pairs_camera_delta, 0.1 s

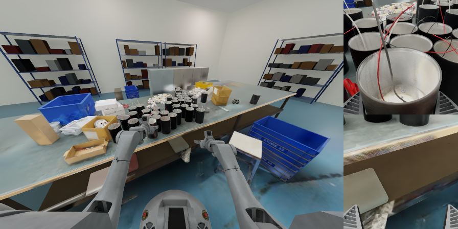R 270 241 863, 4 16 99, 100 0 -4, 118. L -175 104 819, 0 1 100, 100 0 0, 100. Base. Camera 640, 0 -86 -50

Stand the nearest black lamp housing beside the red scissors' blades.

R: position x=+0 y=+0 z=+0 | L: position x=+7 y=+12 z=+13 rotation rx=+0.4 ry=+0.7 rz=+0.1 grip=-7 | base forward=+0 left=+0 turn_left=+0.0
